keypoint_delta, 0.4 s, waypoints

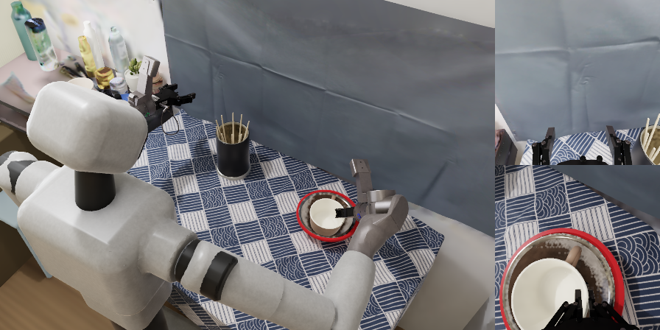R 280 1092 820, -19 82 53, 98 16 10, 7. L -201 897 1152, 60 26 76, 78 -2 -62, 70. Camera 1154, 0 73 68, 100 0 0

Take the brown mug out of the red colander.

R500475500508502500494499498
